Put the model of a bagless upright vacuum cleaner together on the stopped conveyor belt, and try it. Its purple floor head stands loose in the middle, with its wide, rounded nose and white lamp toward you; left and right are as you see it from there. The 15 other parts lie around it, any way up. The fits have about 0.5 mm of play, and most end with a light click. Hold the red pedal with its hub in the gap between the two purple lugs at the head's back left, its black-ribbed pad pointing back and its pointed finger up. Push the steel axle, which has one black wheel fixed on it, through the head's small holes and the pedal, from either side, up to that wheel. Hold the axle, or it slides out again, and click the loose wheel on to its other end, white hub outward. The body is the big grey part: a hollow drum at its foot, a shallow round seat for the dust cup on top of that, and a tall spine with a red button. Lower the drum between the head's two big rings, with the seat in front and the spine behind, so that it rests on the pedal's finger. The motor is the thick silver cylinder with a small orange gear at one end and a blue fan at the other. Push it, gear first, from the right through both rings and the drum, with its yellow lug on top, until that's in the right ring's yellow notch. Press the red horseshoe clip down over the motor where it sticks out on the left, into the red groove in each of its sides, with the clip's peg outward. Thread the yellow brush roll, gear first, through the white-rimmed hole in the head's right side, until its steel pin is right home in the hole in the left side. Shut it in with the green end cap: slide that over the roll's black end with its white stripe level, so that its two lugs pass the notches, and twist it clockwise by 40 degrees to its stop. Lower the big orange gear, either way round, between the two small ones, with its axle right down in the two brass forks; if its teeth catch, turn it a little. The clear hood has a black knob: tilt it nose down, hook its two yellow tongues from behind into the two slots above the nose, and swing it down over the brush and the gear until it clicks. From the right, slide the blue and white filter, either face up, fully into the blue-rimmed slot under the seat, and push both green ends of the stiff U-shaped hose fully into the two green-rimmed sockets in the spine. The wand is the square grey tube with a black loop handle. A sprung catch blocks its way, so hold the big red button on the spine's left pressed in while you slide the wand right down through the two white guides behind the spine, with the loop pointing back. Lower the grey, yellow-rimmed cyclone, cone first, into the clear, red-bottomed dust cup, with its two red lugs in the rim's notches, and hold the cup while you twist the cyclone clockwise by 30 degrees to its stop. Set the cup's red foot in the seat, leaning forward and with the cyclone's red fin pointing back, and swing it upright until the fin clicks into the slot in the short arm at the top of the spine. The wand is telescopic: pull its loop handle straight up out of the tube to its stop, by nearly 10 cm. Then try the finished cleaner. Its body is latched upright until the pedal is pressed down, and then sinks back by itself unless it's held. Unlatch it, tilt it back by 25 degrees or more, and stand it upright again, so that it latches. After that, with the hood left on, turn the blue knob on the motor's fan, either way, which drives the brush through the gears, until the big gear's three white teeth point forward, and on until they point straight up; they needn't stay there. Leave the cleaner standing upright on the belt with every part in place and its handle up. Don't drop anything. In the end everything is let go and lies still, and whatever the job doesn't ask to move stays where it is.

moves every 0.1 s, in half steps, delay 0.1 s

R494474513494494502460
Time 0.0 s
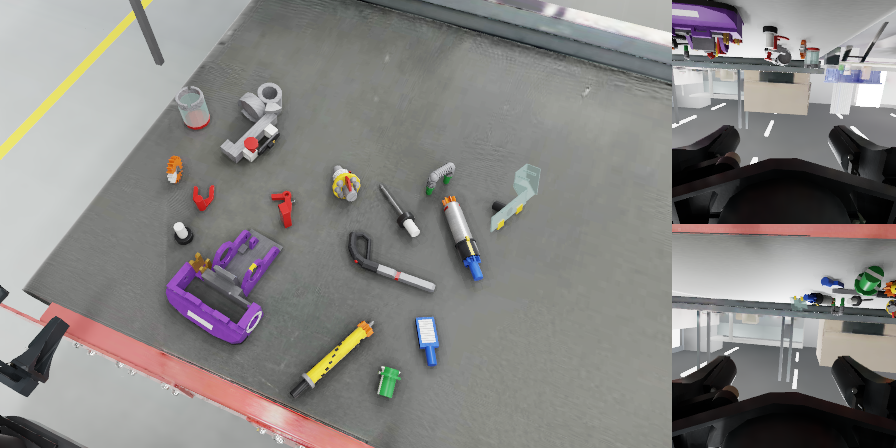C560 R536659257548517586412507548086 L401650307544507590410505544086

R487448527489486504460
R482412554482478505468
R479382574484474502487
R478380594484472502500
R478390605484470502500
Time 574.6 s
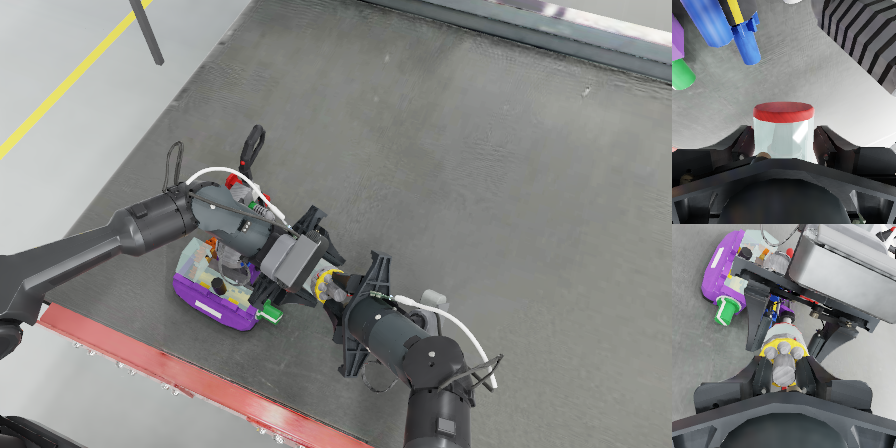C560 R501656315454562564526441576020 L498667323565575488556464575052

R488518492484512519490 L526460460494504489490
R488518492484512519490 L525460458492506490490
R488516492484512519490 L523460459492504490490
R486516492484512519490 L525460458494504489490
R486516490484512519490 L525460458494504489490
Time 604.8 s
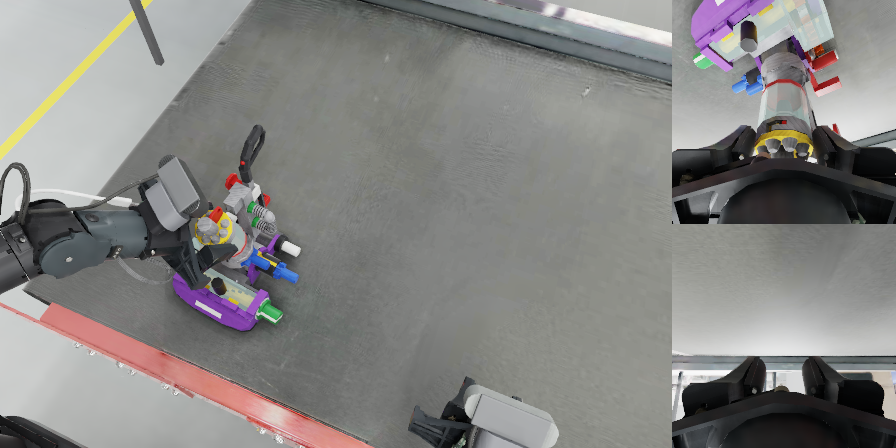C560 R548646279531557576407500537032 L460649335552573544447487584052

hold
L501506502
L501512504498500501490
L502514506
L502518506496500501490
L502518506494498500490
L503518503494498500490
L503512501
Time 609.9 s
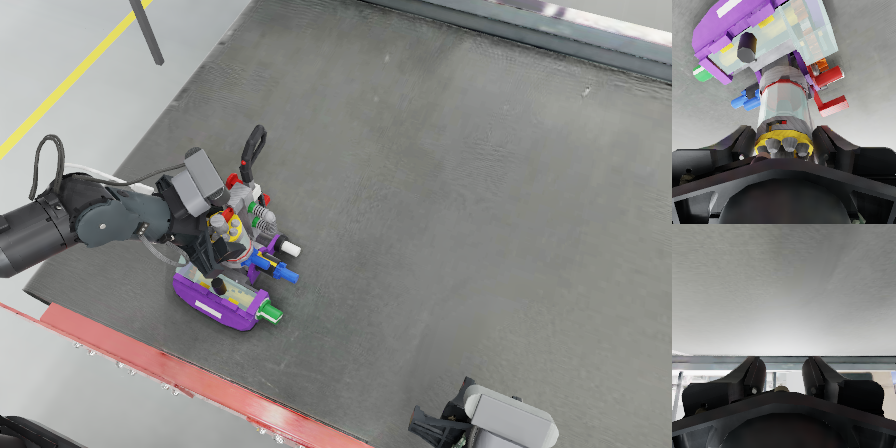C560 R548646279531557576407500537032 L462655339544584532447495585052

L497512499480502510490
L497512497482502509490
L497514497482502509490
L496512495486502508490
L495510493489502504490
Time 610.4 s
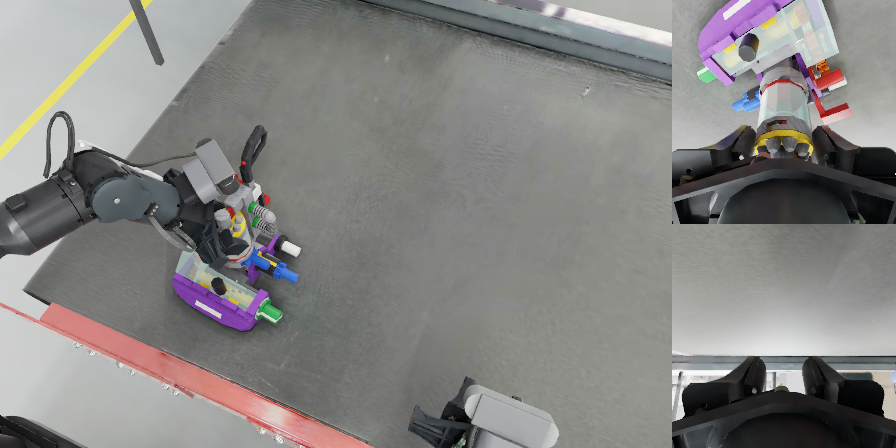C560 R548646279531557576407500537032 L462656340540588525447500585052

L495510491493502503490
L495510491493502503490
L495510491493500503490
L493510492493500503490
L495510491493502503490
L495508491495502504490
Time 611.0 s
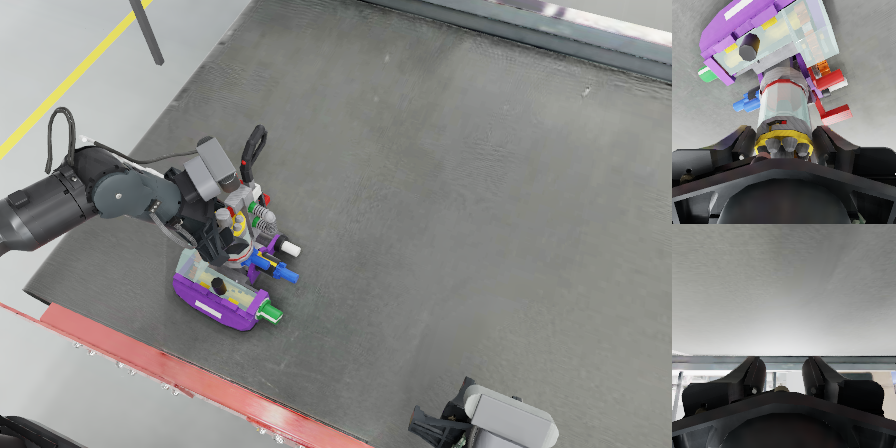C560 R548646279531557576407500537032 L462656340540588524447501585052

L495508493495500504490
L495508493
L495508493
L495508493
L495508493
L496506495
L496506495
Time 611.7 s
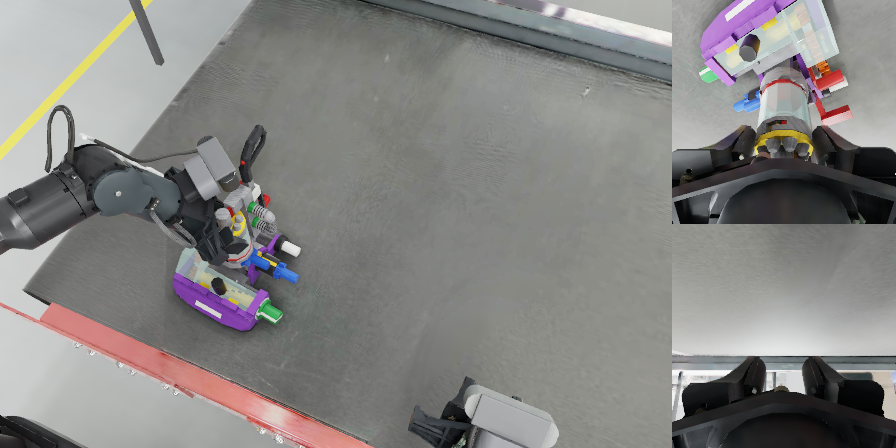C560 R548646279531557576407500537032 L462656340540589523447502585052

L496506495
L498506494
L499506496
L499506496
L499504496
L499504496
L499504496
L503490503503500497519
L507476508508500493519
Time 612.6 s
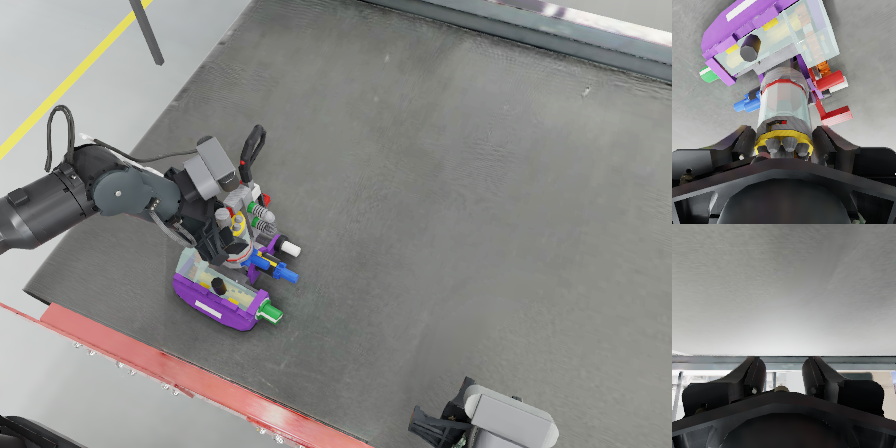C560 R548646279531557576407500537032 L462656340540589523447502585054

L508476510508500493516
L515466518513500489500
L510452515513500489500
L503442514513500489500
L500430511513500489500
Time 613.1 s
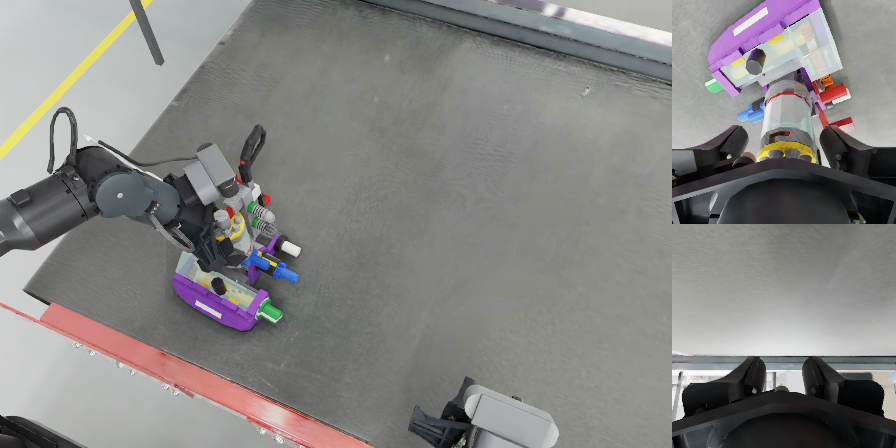C560 R548646279531557576407500537032 L460658337537591519447504585069

L495420510514500486500
L493414511516498485500
L493414511516498485500
L494426513515498488500
L494436513513500489500
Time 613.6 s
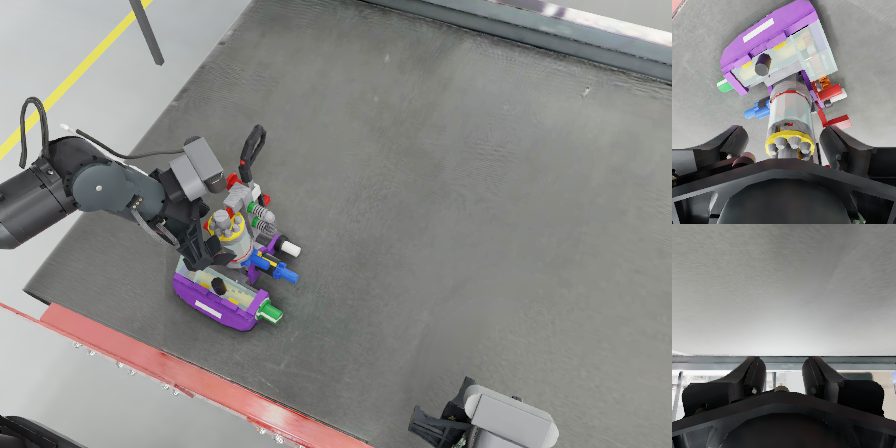C560 R548646279531557576407500537032 L457650335537591518447504585069

L496446512512500491500
L496448512512500491500
L501450515514500491500
L505454519515500488500
L508456521515500488500
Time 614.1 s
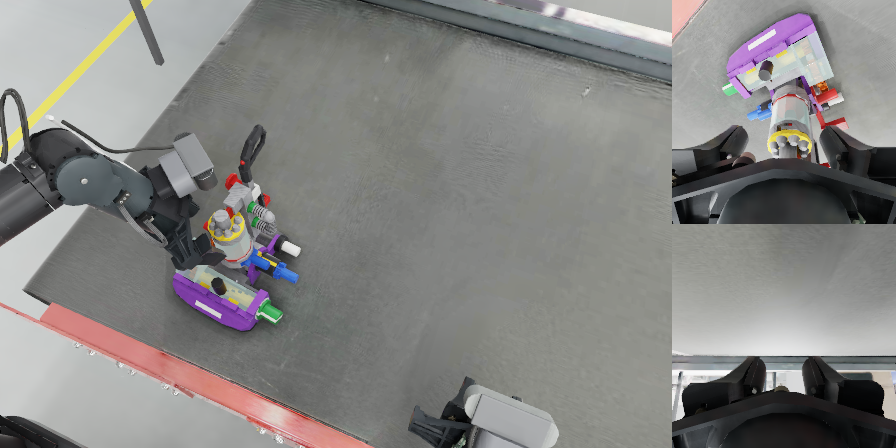C560 R548646279531557576407500537032 L455649333535592516447505585069

L509458522517500487500
L509458522517500487500
L510458522517500487500
L510462520513500489500
L508474514510500492500
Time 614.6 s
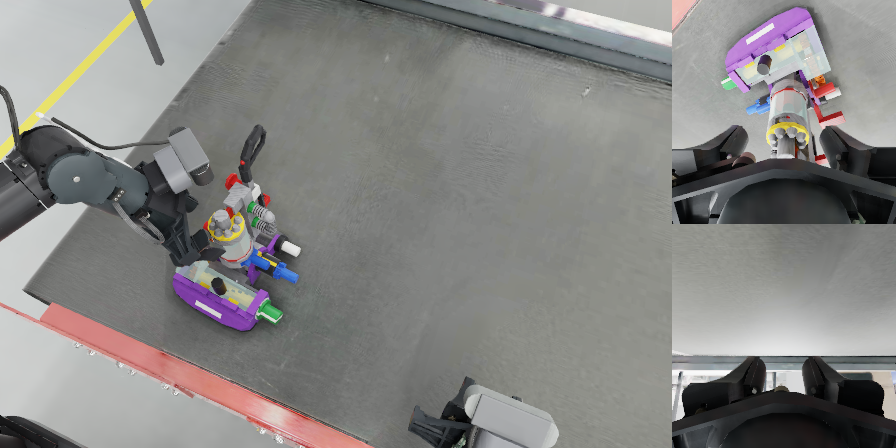C560 R548646279531557576407500537032 L456646335538591519447504585069

L505488509505500496500
L503496503
hold
hold
hold
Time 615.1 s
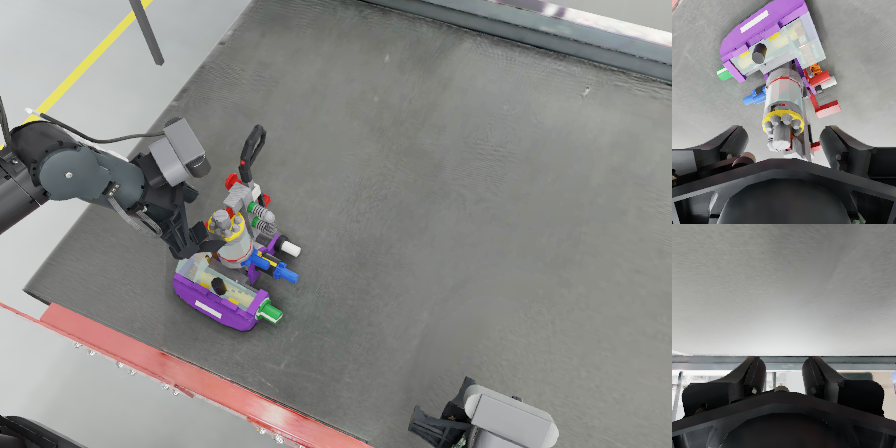C560 R548646279531557576407500537032 L456643336540589522447502585069

L490490495504496499469
L480478493510490498469
L466468489514480497482
L460464490518474495500
L456462495521468492500
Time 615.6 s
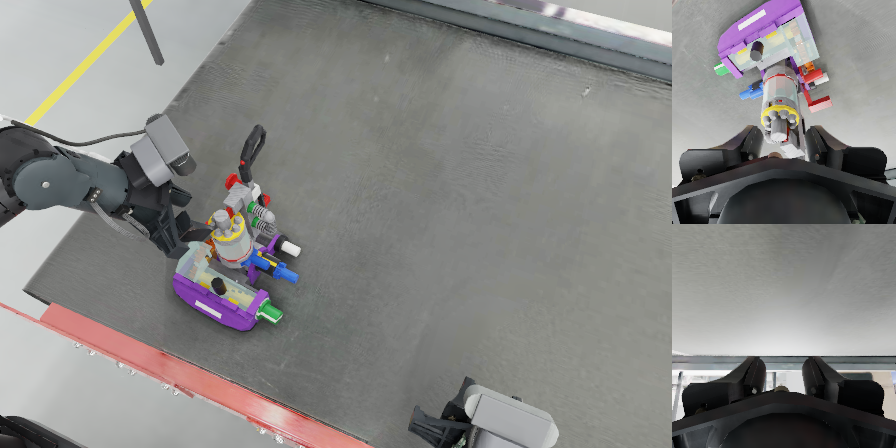C560 R548646279531557576407500537032 L453638335540586530442499582039

L453460501524464491500
L457460510527462487500
L461462517528462485500
L475464529530464482500
L486464537531466480500
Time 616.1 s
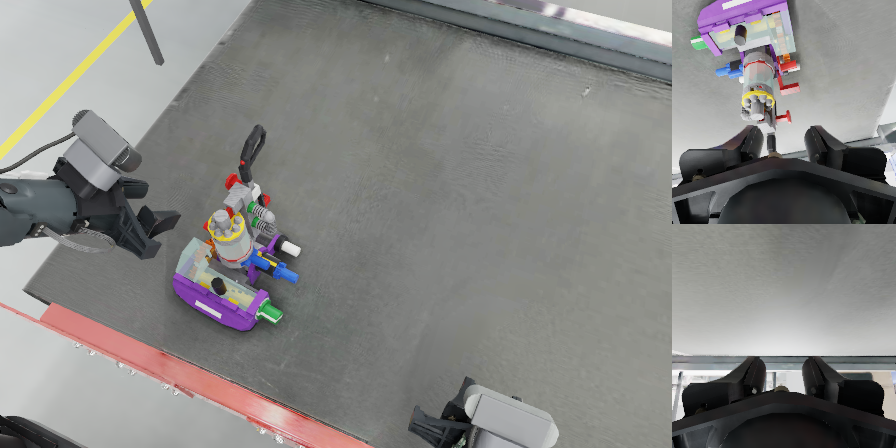C560 R548646279531557576407500537032 L443628334538574556422492563039

L513466551532470477500
L535468557533474475500
L559482559529482476500
L578498558527488481500
L577510552521494488500
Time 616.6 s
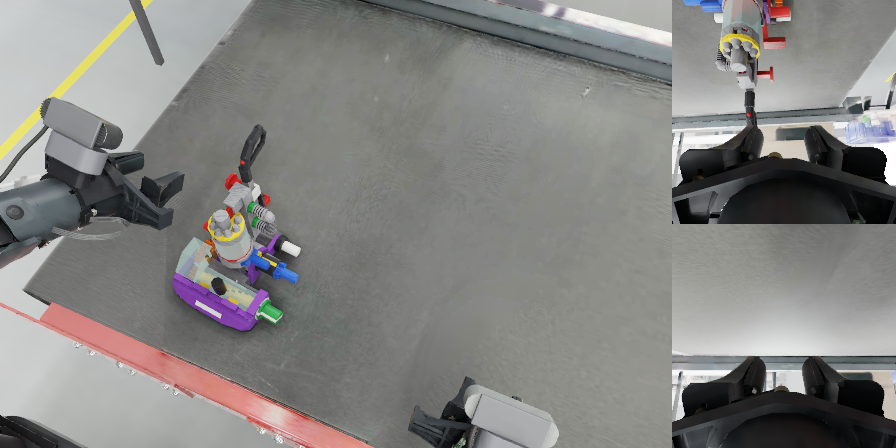C560 R548646279531557576407500537032 L448621342538556573412498547039

L575516544516500492500
L567512536515502494500
L559510531514504497500
L550508526513502499500
L533504520511502502500
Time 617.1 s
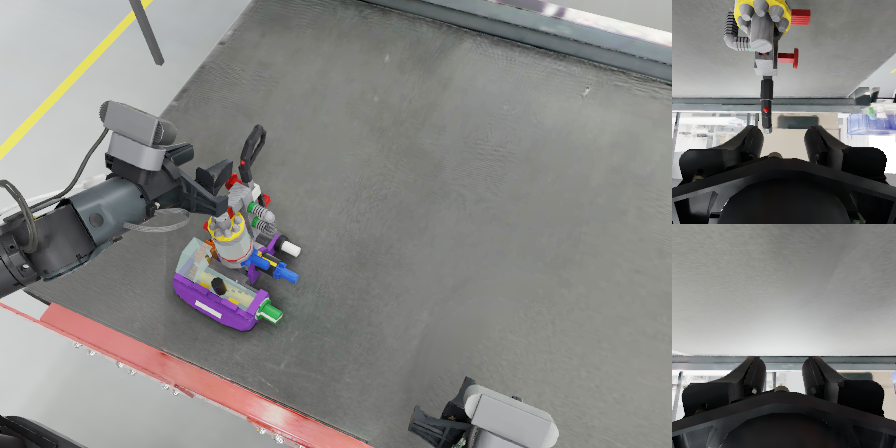C560 R548646279531557576407500537032 L461625349541549577411503545039

L527504515510502503500
L522502513510502503500
L522504513508502505500
L522504513508504505500
L519504512508504505500
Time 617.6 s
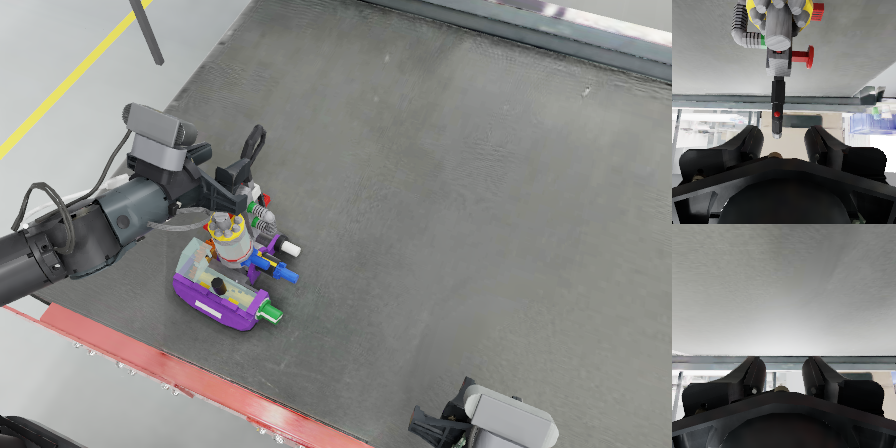C560 R548646279531557576407500537032 L465627351542548577411504545039

L519502512510502505500
L518502513510502505500
L512498510510502505500
L507494508508502505500
L505494507508502505500
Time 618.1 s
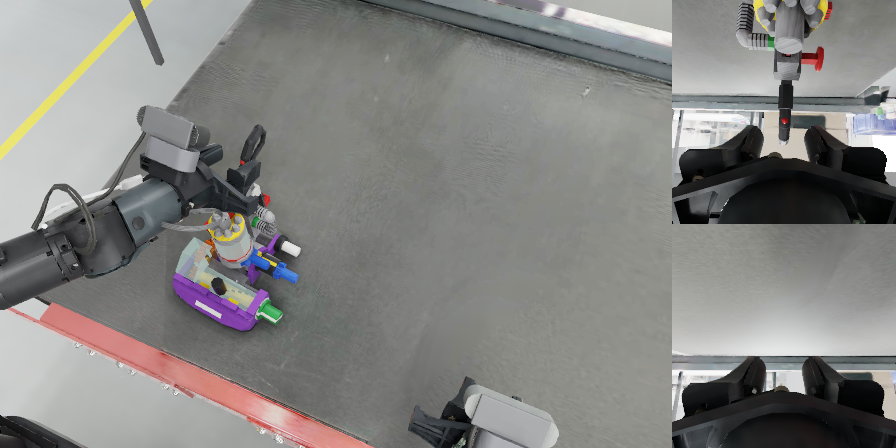C560 R548646279531557576407500537032 L468629352543547577411504546039

L505494507508500505500
L502496506508500505500
L502494506508500505500
L500496506507500506500
L500498504
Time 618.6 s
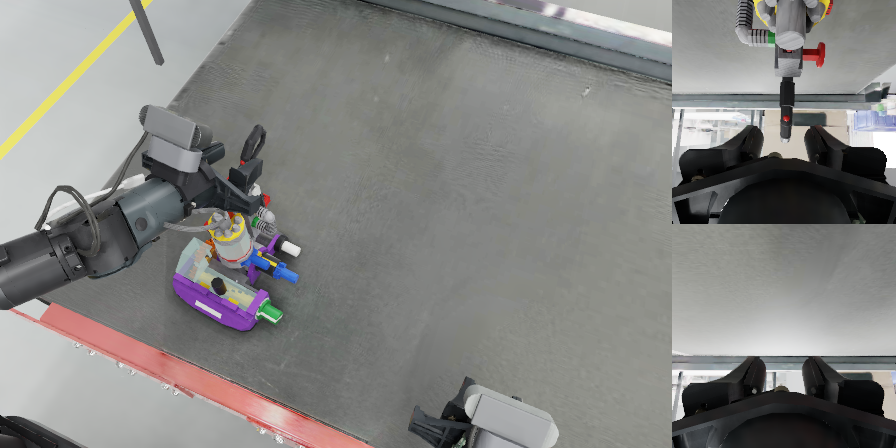C560 R548646279531557576407500537032 L469628352543546578412503547039

hold
hold
hold
hold
hold
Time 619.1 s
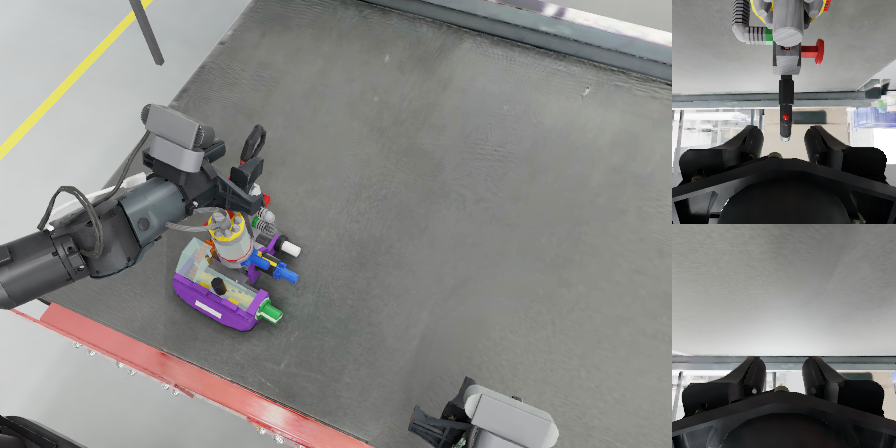C560 R548646279531557576407500537032 L469628353542545579412501547039

hold
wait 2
L504504509
L507506519499500498500
L506508521
L508508521
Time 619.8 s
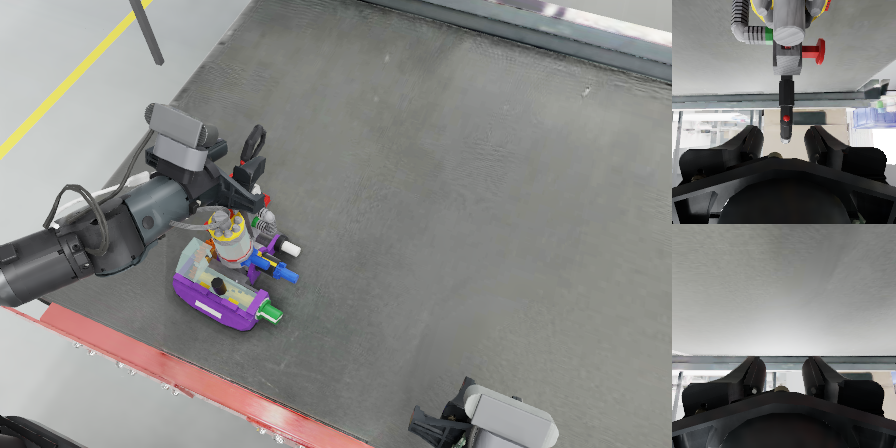C560 R548646279531557576407500537032 L470629354542546579411500547039

L507504519
L508502514
L507502512
L509504512
L508504514
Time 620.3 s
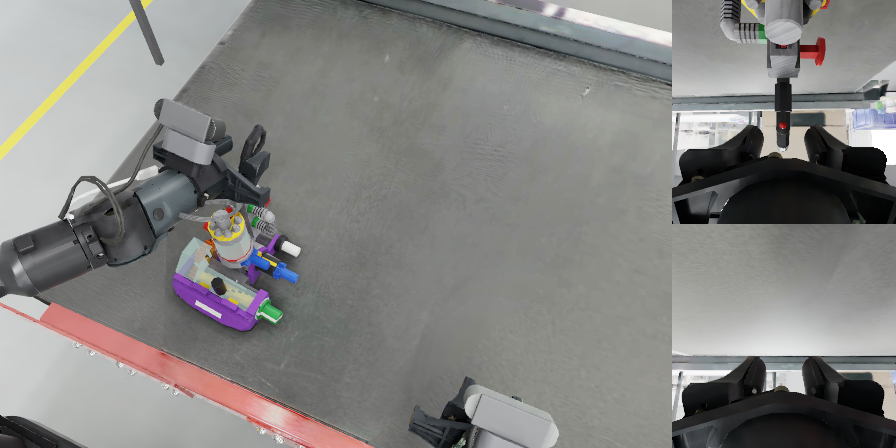C560 R548646279531557576407500537032 L471631357541546579411500546039

L506500511
L502496506
L501494502
L501492502
L501492502
L501492502
L500494500
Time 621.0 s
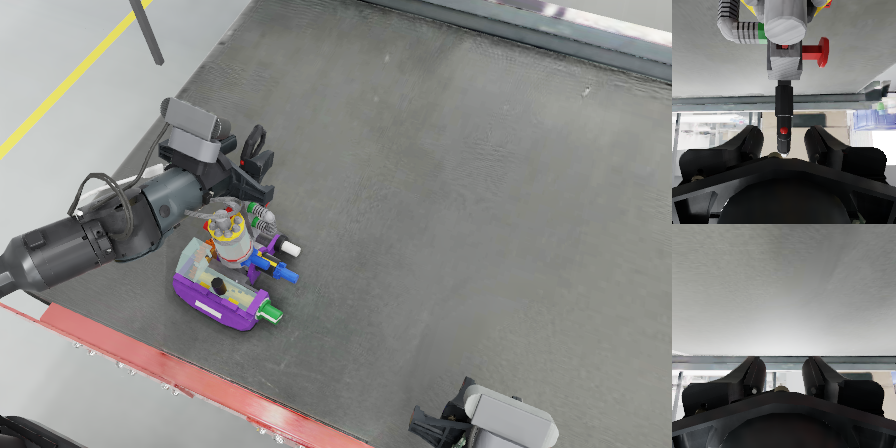C560 R548646279531557576407500537032 L472632359541546579411500546039

L500496500
hold
L497498499501500497460
L497498499502500499460
L497498499500500500476
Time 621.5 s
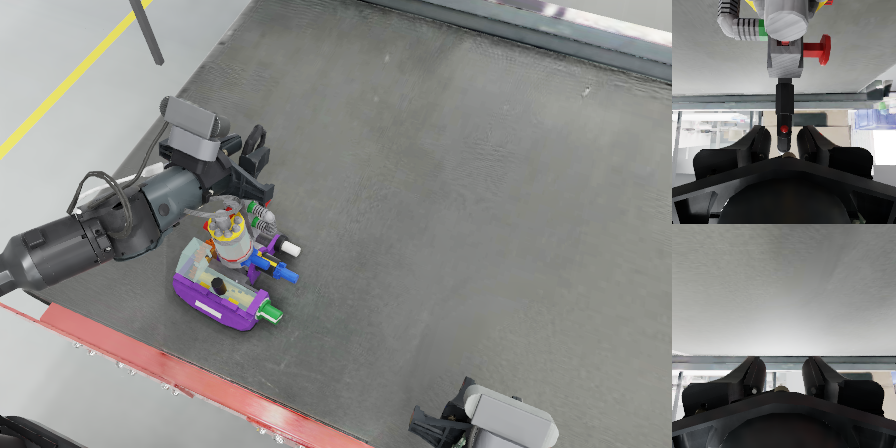C560 R548646279531557576407500537032 L472632359542545579412501547013

L497500499500500500488
L497500499501500502488
L497500499500500500488
hold
hold
hold
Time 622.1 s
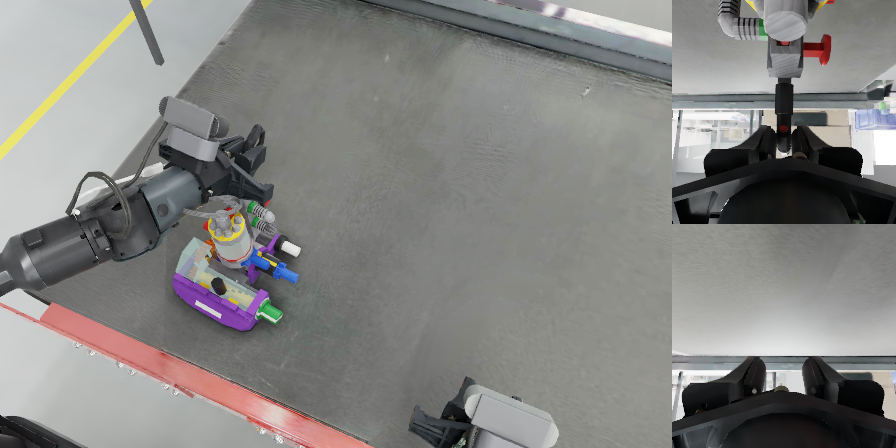C560 R548646279531557576407500537032 L472632359542545579412502547013

hold
L500480500
L500460500
L500442500
L500428500
L502426499
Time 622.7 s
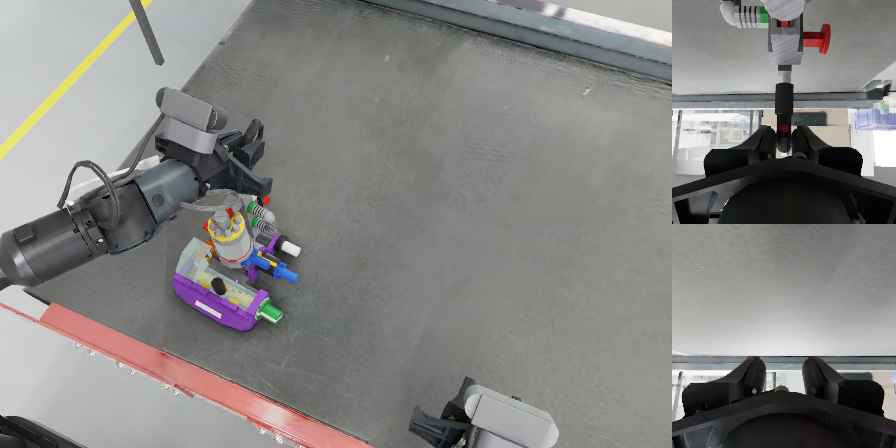C560 R548646279531557576407500537032 L472626359542546578411501546013

L502426499
L502430499
L502434499
L504454500
L504472500
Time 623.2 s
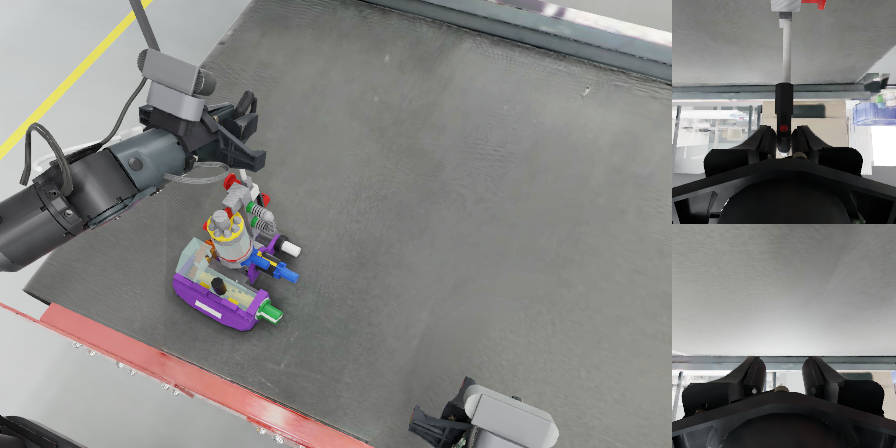C560 R548646279531557576407500537032 L471615359541546578411502546013

L507484502
L507488502
L507488502
L507488502
L507488502
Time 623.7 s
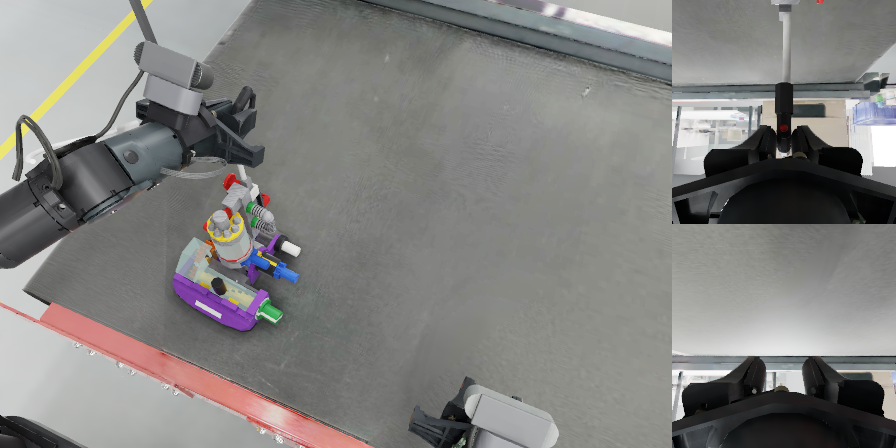C560 R548646279531557576407500537032 L471613359541547578411501546013

L505490502
L504490500
L504490500
L504490500
L504490500
L504492500
L503494501
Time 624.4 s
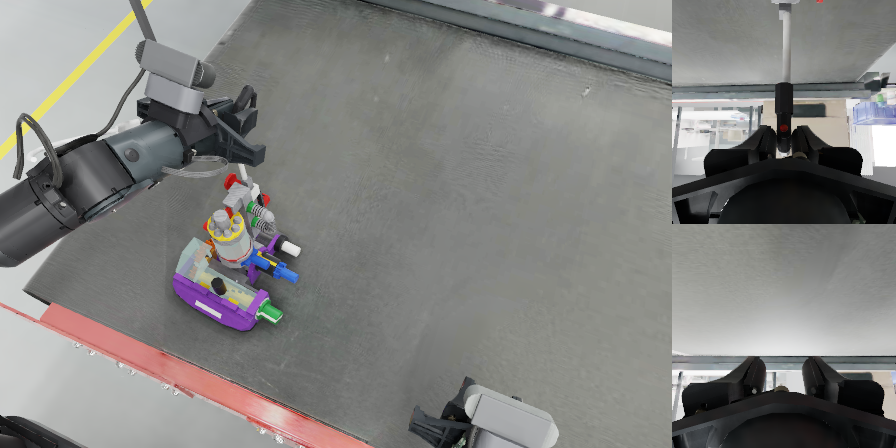C560 R548646279531557576407500537032 L472613359541547578411501546013

L503494501
L503494501
L504494500
L504494499
L502494499
L503496501
L502496499
L502496499
hold
L500492500
L500486500
L500486500
L498486501
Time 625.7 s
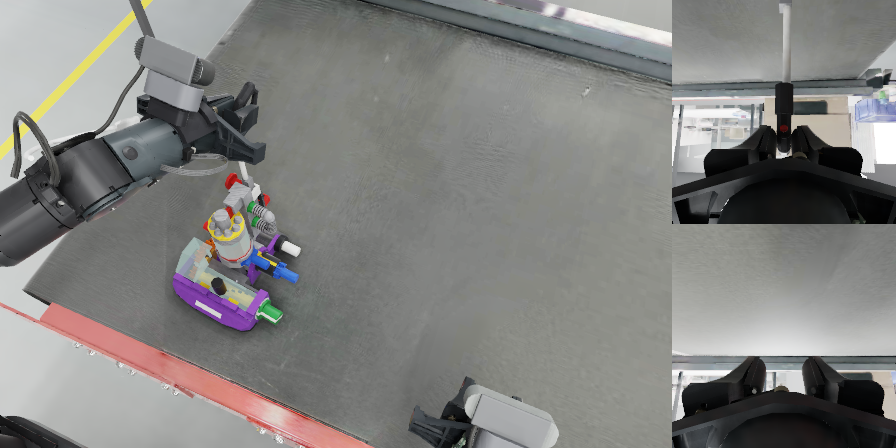C560 R547646279531557576407500537032 L472611359543545578412501547013

L498488501
L497492499
L499494498
L497492499
L497494499
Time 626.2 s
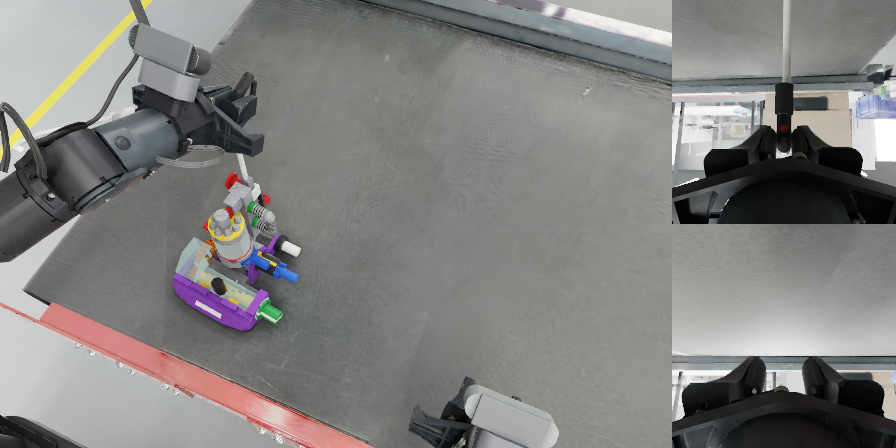C560 R547646279531557576407500537032 L472607359543545579412501547013

L499494498
L497488499
L495486498
L494480496
L492474495
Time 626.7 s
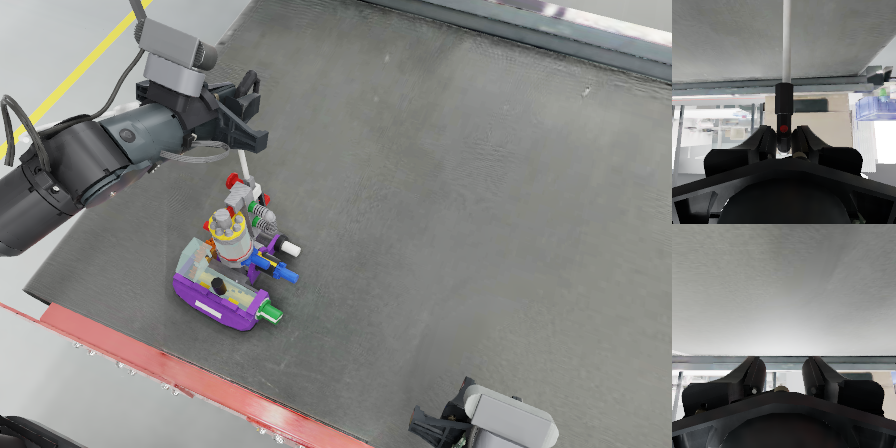C560 R547646279531557576407500537032 L473608360542546578412500547013

L491472493
L490472491
L490472491
L490472491
L500500500500500500490
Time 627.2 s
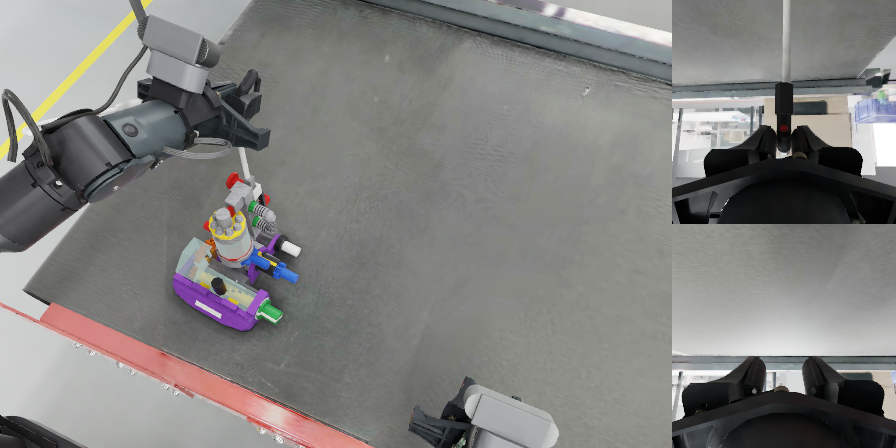C560 R547646279531557576407500537032 L473608360541548577412500547013

L500500500
hold
hold
L500518500495500504526
L500538500490498508526
L500540500490498508519
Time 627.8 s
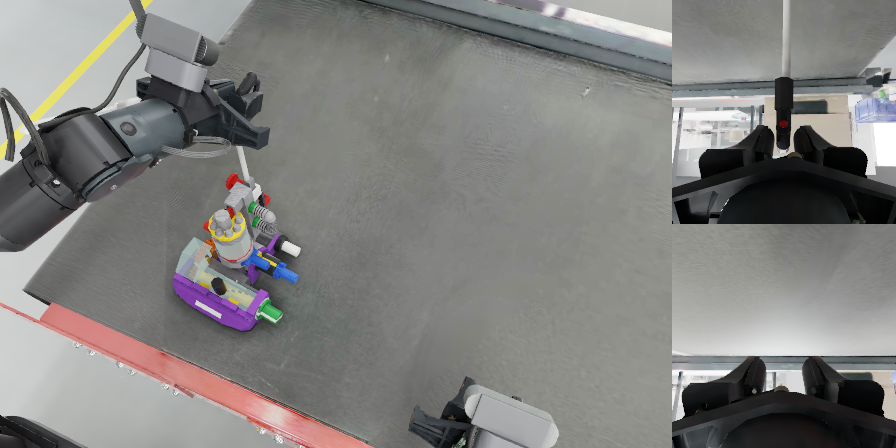C560 R547646279531557576407500537032 L473606360542546578412501547027

L498558501485496512500
L493558492486496514500
L490554485486496514500
L487552477486496514500
L486552473484496515500
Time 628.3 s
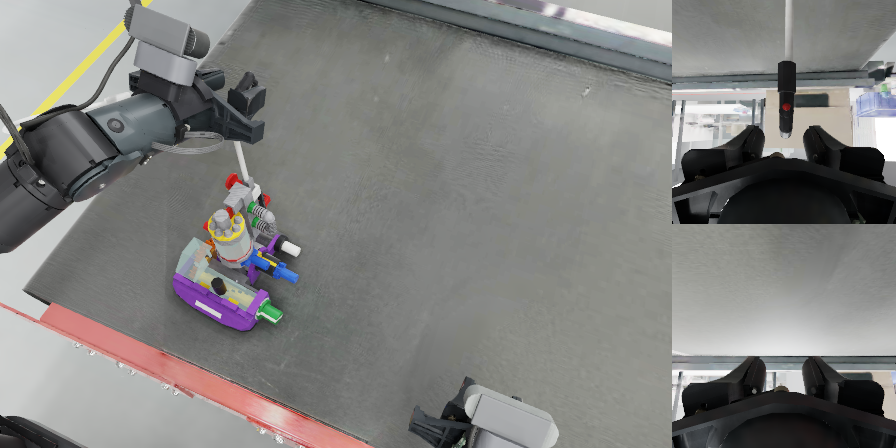C560 R547646279531557576407500537032 L473602358544544579412501548037

L484534474489496511500
L481514473494498507500
L487524482492498507500
L495542491489496511500
L504562500486496514500
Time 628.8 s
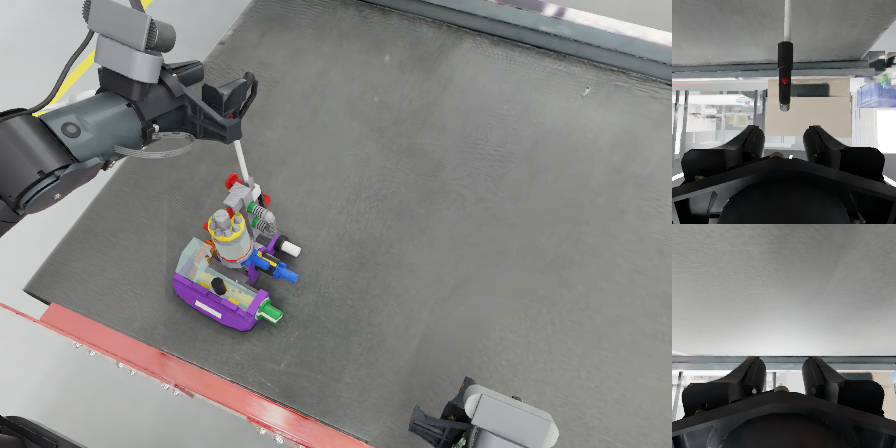C560 R547646279531557576407500537032 L469594354545540580413502549037

L508570503484496515500
L508572503484496515500
L508572503484496515500
L508566503486496514500
L506552504489498511500
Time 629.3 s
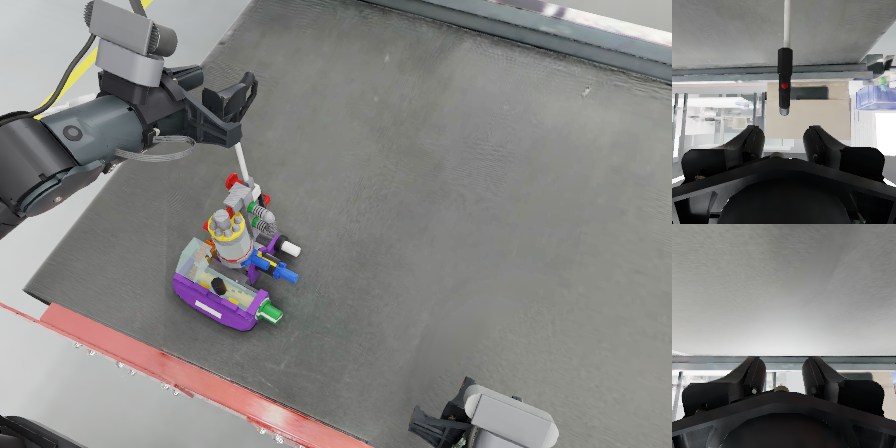C560 R547646279531557576407500537032 L469599353543544579412501548037

L503528501494498507500
L500508500
hold
L500496500
L500496500
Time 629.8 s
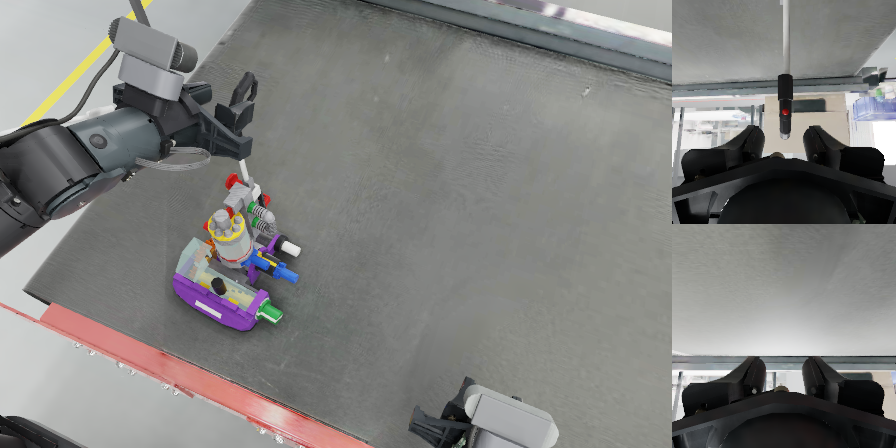C560 R547646279531557576407500537032 L470603353541548578412500547037

L500496500
L500496500
L500496500
L500496500
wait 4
R478496521503490501507 L490486491501502497463
R456490542505480502507 L481472479502502495463
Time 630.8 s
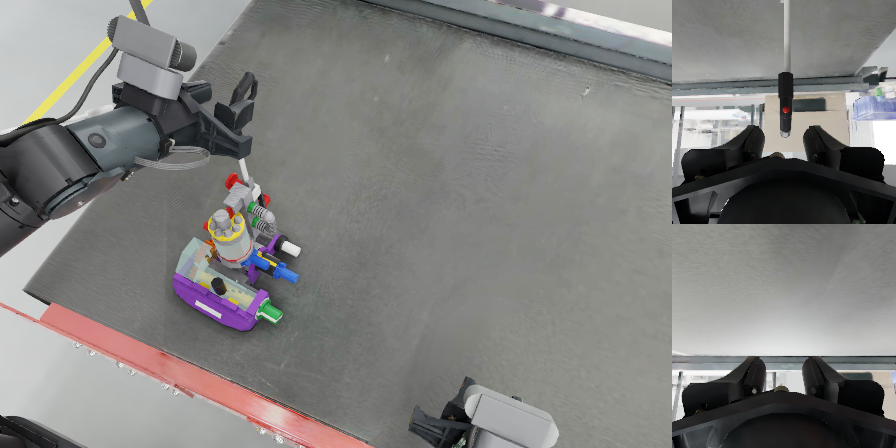C560 R547646280530557576407500536035 L470603353541547578412500547023

R441484559507474502500 L472460470504504494477
R438478562509474501500 L466452462505504492500
R438476562511474500500 L466454462505504492500
R438476562511474502500 L462456457505504492500
R438476562511474502500 L459456454505506492500
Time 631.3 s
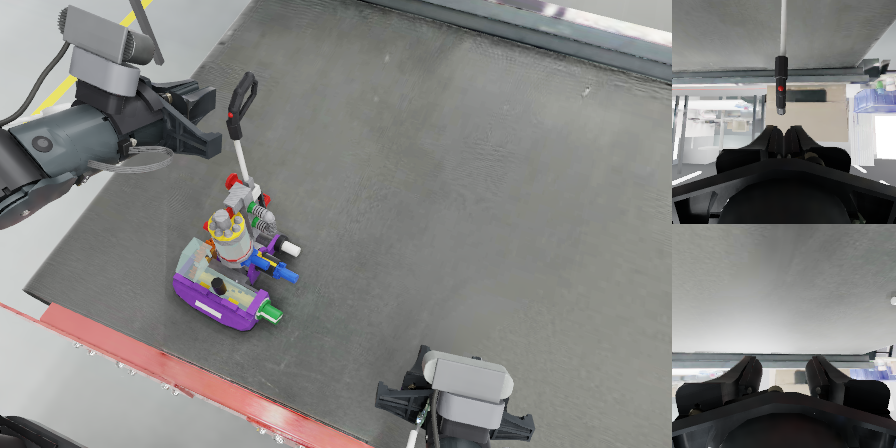C560 R535645291514556582402497518039 L464594348545543579412503548000

R437472560511472500500 L456454452507506491500
R437472558510472498500 L451452450507506489500
R434472557511472500500 L450456448507506489500
R432472558513472499500 L453458449507506489500
R454476537509480501500 L472476466504506494500
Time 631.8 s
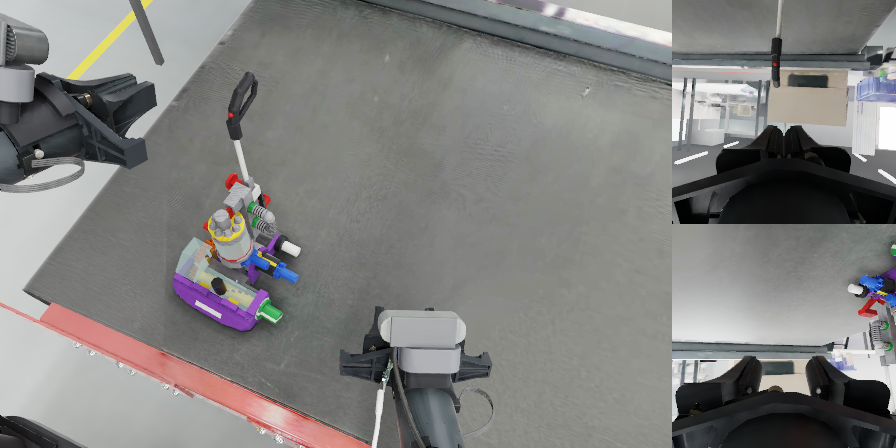C560 R520641305494551586400495496039 L452581336551533580414508551000

R452474537509480501500 L481498477499504498500
R445472540511476500500 L485518482494506502500
R429468549511468500500 L483528479493506503500
R446474531509476501500 L492524486494506502500
R443472530510476503500 L504546499488504507500
